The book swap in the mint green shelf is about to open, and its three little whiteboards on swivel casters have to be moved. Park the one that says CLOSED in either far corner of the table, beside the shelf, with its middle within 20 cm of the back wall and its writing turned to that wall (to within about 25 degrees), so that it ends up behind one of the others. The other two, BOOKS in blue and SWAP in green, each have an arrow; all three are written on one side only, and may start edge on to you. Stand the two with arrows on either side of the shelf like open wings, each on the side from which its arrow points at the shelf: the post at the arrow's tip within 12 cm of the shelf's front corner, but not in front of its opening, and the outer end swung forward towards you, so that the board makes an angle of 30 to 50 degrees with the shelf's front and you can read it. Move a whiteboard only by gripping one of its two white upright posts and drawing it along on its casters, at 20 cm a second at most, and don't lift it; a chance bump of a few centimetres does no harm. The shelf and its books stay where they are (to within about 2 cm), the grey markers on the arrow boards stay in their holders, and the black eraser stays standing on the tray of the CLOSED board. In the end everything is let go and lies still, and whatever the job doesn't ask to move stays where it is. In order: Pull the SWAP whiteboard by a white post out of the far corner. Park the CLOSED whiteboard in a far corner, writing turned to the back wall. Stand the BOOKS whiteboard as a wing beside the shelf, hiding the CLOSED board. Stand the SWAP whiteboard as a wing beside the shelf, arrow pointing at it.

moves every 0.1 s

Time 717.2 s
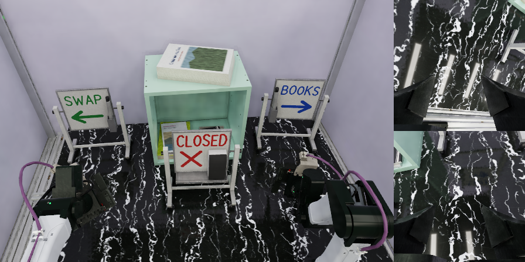C543 R581720419494534594599516500087 L430699374498575566587470538087

L500501510502501502490
L500502519504502503490
L499503534507503506491
L499502546511503508500
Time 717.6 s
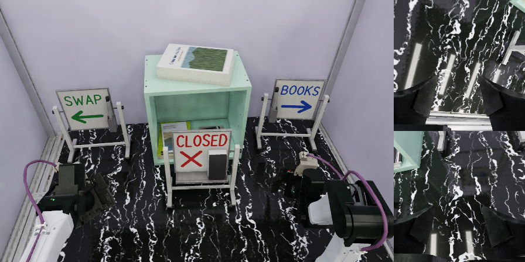C543 R581720419494534594599516500087 L430702378497576565588471537077

L498498544512503508500
L497495548514503510500
L496492551516503510500
L497492554516504511500
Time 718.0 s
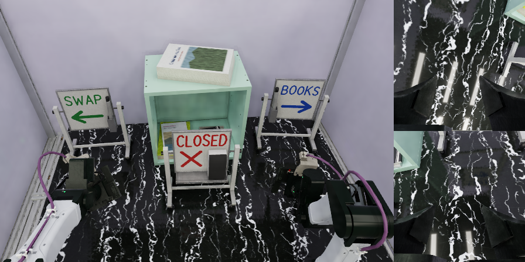C543 R581720419494534594599516500087 L431704389495571570591475532077

L498493557517504511500
L498490559518504512500
L498487560519504512500
L498485562519504512500
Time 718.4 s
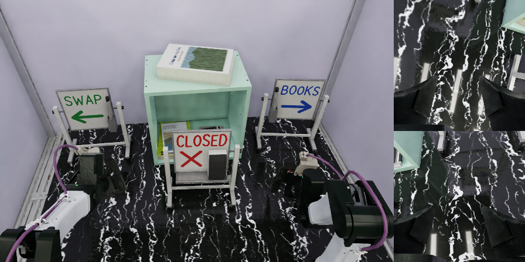C543 R581720419494534594599516500087 L431709402492565575595481526077

L498481564521504512500
L498477565522504511500
L500473567523504511500
L500471568524504511500
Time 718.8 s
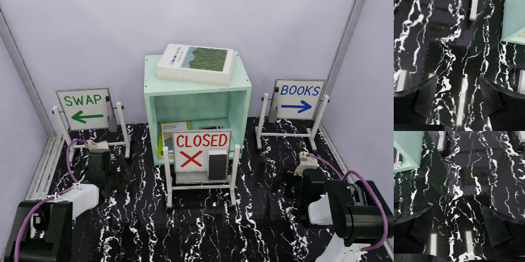C543 R581720419494534594599516500087 L431713415491557581597487520077

L501471567523503511500
L502472566523503511500
L503472566523503511500
L503471564523503511500
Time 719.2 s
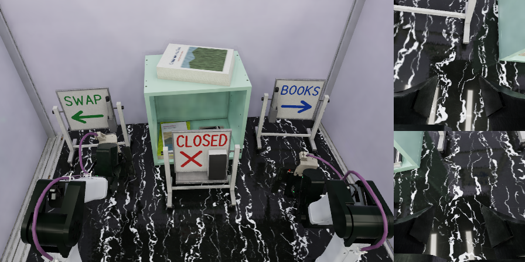C543 R581720419494534594599516500087 L432714430489547588599494515077

L502472564523503510500
L501473563523502509500
L501472560522501508500
L499473560522501507500
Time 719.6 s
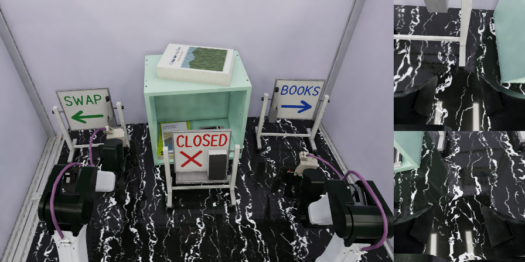C543 R581720419494534594599516500087 L432716445489536593599499512077

L498472557522500505500
L497471549520500504500
L496472542518500503500
L497472536517500502500
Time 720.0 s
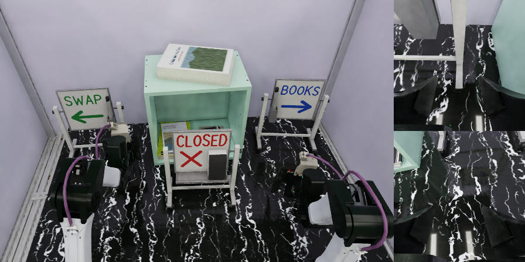C543 R581720419494534594599516500087 L433717456489526596599501511077

L496472535516500502500
L496474530515500502500
L495476526513500502500
L494476522512499501500
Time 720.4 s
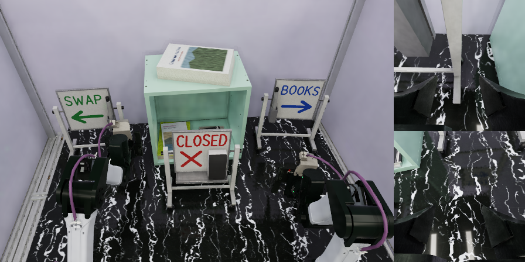C543 R581720419494534594599516500087 L433716462489519597599501511077

L494476522511499501500
L493476521511499501500
L493477521511499501500
L493479520511500501500
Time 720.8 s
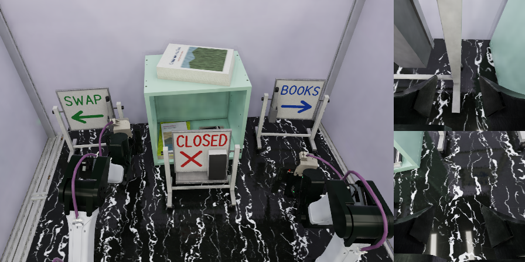C543 R581720419494534594599516500087 L433716466489516598599501511077

L494479517510500501500
L494478514509500501500
L495477511508499501500
L495476511508500501500
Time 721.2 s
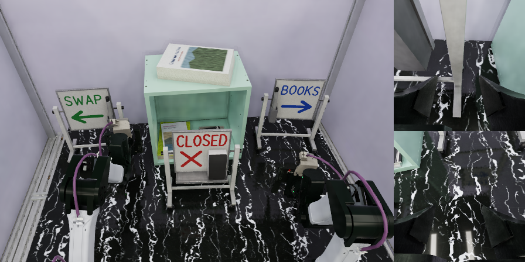C543 R581720419494534594599516500087 L432717467488515598599501512077

L495476511508500501500
L496476511508500501500
L496478510508500501500
L498486506505500501500
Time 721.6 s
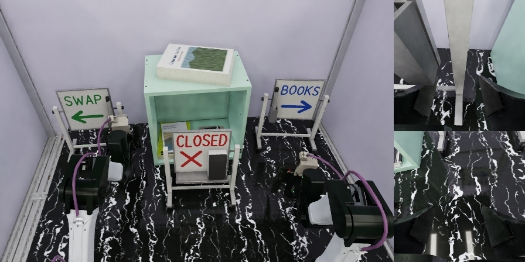C543 R581720419494534594599516500087 L431711469488509599599501512077

L500496502
L501502500
L501504499
L501503499
L501503499
L501502499
L501502499
L501502499
L501502499
L501502499
L501502499
L502501500499501500490
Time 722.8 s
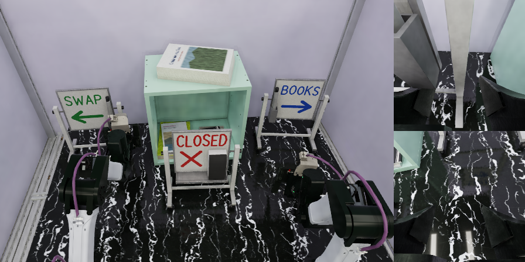C543 R581720419494534594599516500087 L431710470488507599599501512075

L504501500499501500490
L504500500500502500481
L504500500499501500481
L503500500500501500481
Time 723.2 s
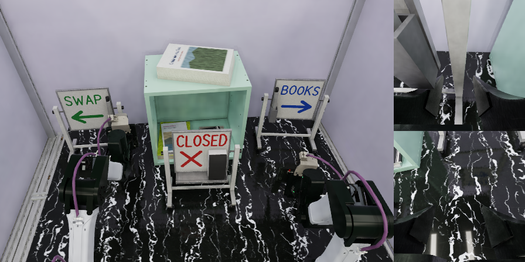C543 R581720419494534594599516500087 L431710470489507599599501511051

L503500500500501500481
L503500500499501500481
L503500500500501500481
L502500500500501500481
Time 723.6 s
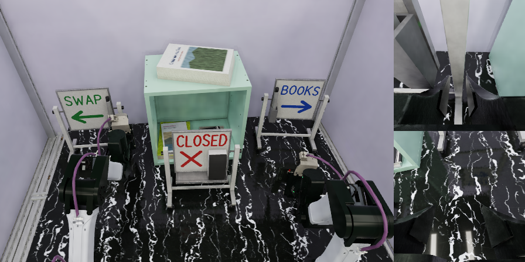C543 R581720419494534594599516500087 L431710470489507599599501511025

L502500500500500500482
L503500496500500500485
L503500492500499500488
L504500485500498500493
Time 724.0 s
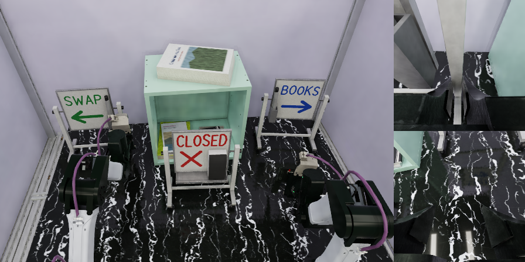C543 R581720419494534594599516500087 L432710470490507599599501510015

L504500478500497500493
L507501470499497500493
L509501464498496500490
L509501459498494500490
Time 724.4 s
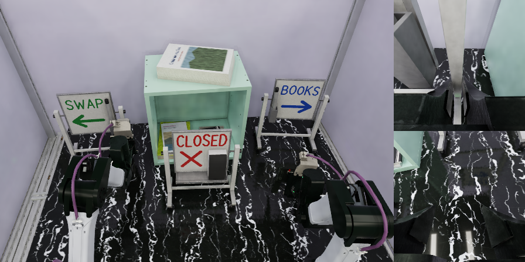C543 R581720419494534594599516500087 L435710463490505599600501510015

L508501456498493500490
L507501455498492500490
L505501455498492500490
L503501455498492500490
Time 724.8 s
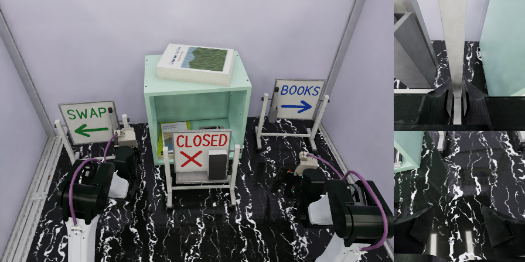C543 R581720419494534594599516500087 L440710451488505599599501512015

L501501455498492500490
L500501454498491500490
L499501454498490500490
L499501454498490500490
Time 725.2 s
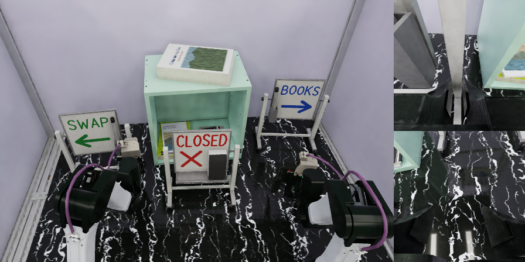C543 R581720419494534594599516500087 L444710439485506599599501515015

L499500454498490500490
L500500454498490500490
L500501454499490500490
L499500454499490501490
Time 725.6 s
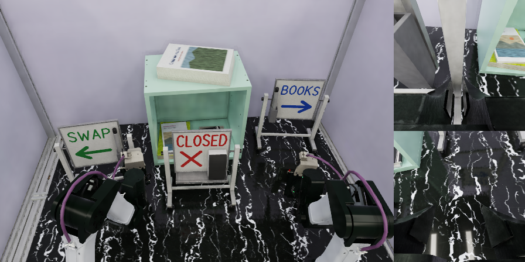C543 R581720419494534594599516500087 L448710427481506598598501519015

L499500454499491501490
L499500454499491501490
L500500454499491501490
L500500454499491501490
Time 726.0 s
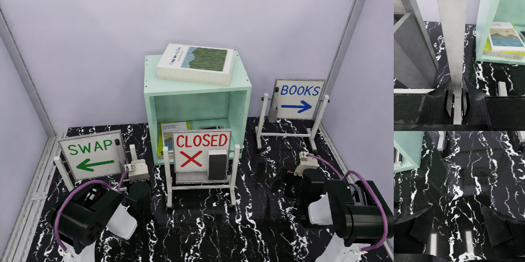C543 R581720419494534594599516500087 L452710415479506597598501521015

L500500454499491501490
L500500454499491501490
L500500454499491501490
L500500453499492501490
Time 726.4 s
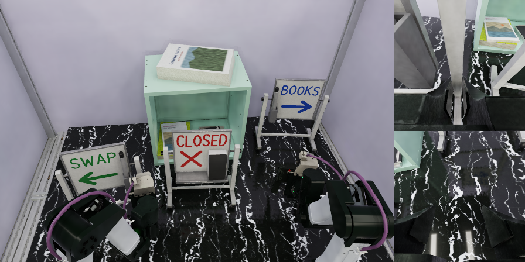C543 R581720419494534594599516500087 L457710402477506597597501523015

L500500453499492501490
L500500452500494501490
L500500453500494501490
L501500453500496501490
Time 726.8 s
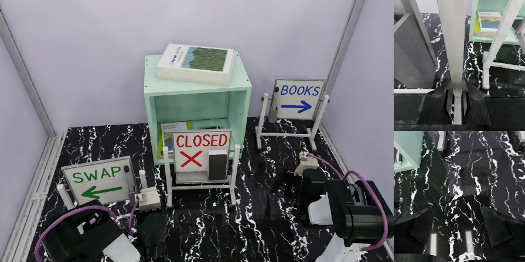C543 R581720419494534594599516500087 L463710389479506598598501521015

L502500454500497501490
L506500456500499501490
L508499459500500501490
L514499464500502501490
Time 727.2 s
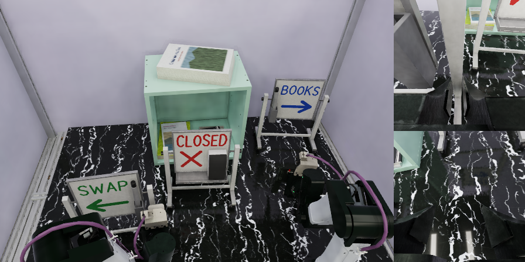C543 R581720419494534594599516500087 L471710377486506599599501514015

L517499468501503501490
L522499475501504501490
L527498481501504501490
L533498489500503501490
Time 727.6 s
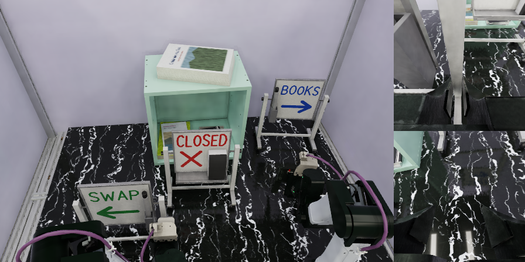C543 R581720419494534594599516500087 L480710369495506600600501504015

L536498493500503501490
L538498497
L537498499501500501490
L537498502
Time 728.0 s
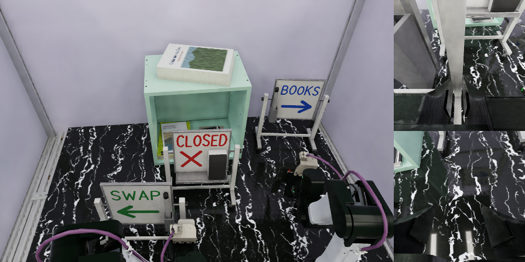C543 R581720419494534594599516500087 L494710368501507600600501499015

L536498504
L535497505500497502490
L535497505500496502490
L534497506500495502490
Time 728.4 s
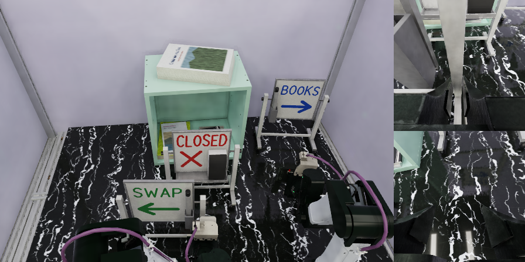C543 R581720419494534594599516500087 L508710370501507600600501499015

L535497506500494502490
L532497506500492502490
L525498506500492502490
L517498505501492502490
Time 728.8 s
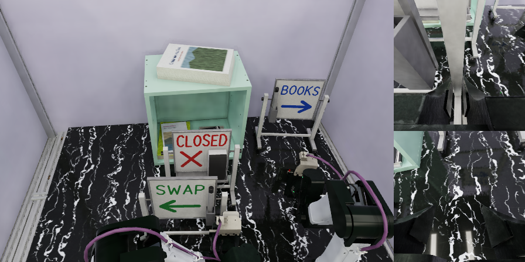C543 R581720419494534594599516500087 L522710373500509600600501500015

L504498502501492502490
L501498503502492502490
L500498503502492502490
L501497504502493502490
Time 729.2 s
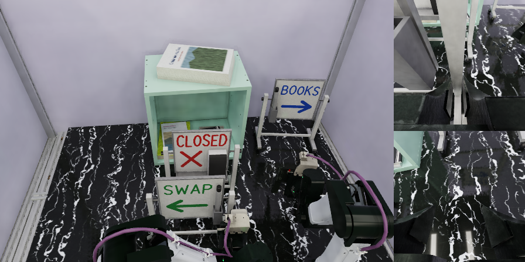C543 R581720419494534594599516500087 L526710374497510599600501503015

L501498504502493503490
L499498504502493503490
L499497503503494503490
L499498503503494503490
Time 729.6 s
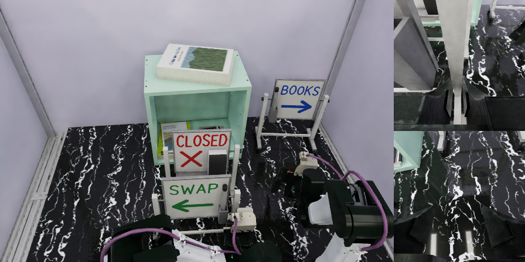C543 R581720419494534594599516500087 L529710374495511599600501505015

L498497503503494503490
L496497503503494503490
L493498501503495503490
L490498500503495503490
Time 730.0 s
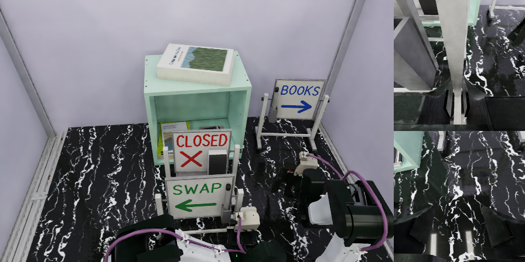C543 R581720419494534594599516500087 L531710375494511599600501506015

L490498500503495503490
L489498501503495503490
L489498501503495503490
L490497501503496503490
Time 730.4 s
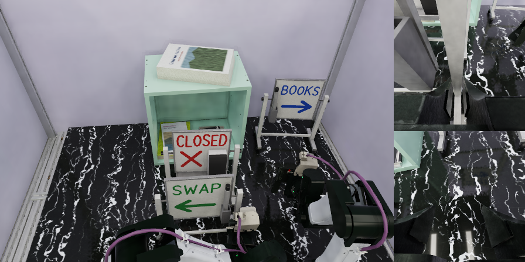C543 R581720419494534594599516500087 L531710375493510599600501507015

L491498500502496503490
L493498500502497502490
L494498500502497502490
L497498501
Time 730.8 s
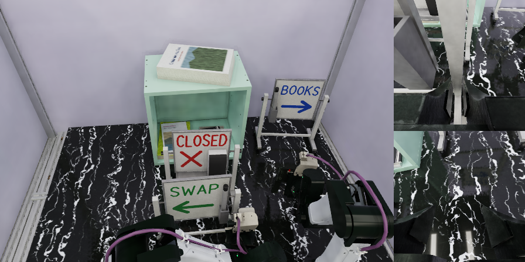C543 R581720419494534594599516500087 L529710375491509599600501509015

L498498500
L499498500
hold
hold
L500498500
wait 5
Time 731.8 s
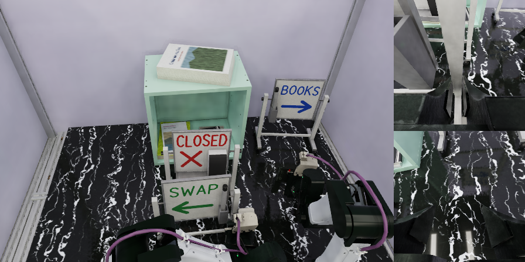C543 R581720419494534594599516500087 L529710375490508599599502510015

L500498500500500501540
L500498500500500501540
L501499500500501500540
L501504500499501499525
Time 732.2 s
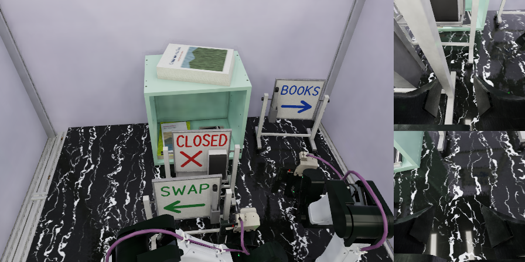C543 R581720419494534594599516500087 L528708375488506599599506512060

L504506500498503497521
L503506500497503496513
L503506500497503496500
L502507499497502497500
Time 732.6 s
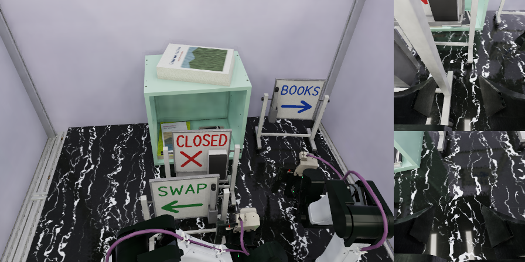C543 R581720419494534594599516500087 L528708375488506599599505511077

L502505499498502498500
L501503500
L501502500
hold
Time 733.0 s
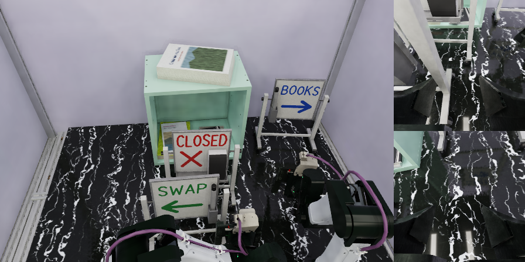C543 R581720419494534594599516500087 L529710374490508599599504510077

L501497498499500499500
L501496496
L502495491498500499500
L505491486497500499500
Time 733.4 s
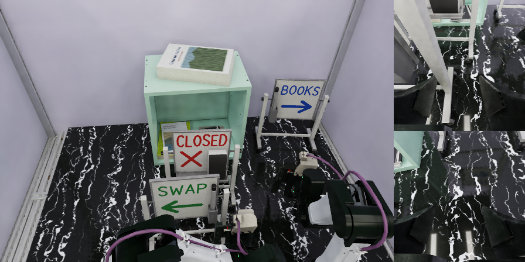C543 R581720419494534594599516500087 L528711374489510599599504510077

L507489479495500498500
L505492472494500499500
L500499467493500502500
L495506465492500505500
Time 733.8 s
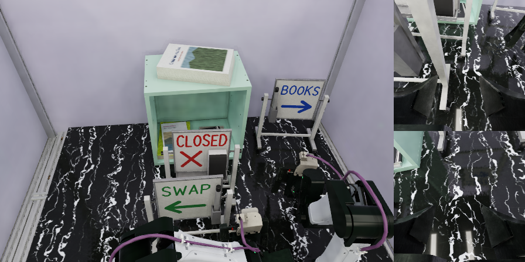C543 R581720419494534594599516500087 L532705367491516598599496510077

L484502464491502507500
L475494463491504508500
L472486465491505507500
L466477468491507505500
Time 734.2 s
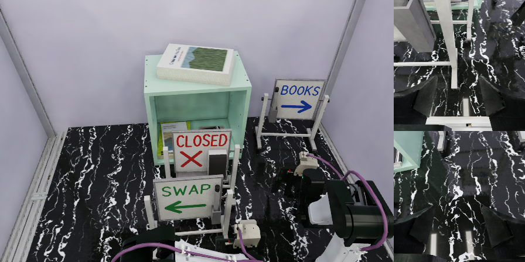C543 R581720419494534594599516500087 L528707357494525597600503506077

L463470472492509502500
L461472476492509502500
L462476479492511503500
L465481481492513503500
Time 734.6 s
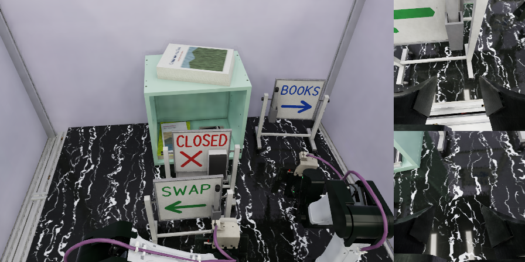C543 R581720419494534594599516500087 L515699350501533594600503498077

L468488484493513505500
L468487487493514504500
L468486488493515504500
L473490490494514504500
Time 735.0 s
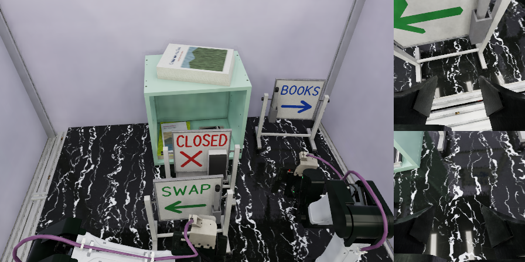C543 R581720419494534594599516500087 L503696347511541591599504486077

L471488492494515504500
L471487494494517503500
L476492495495515504500
L473489498495516504500
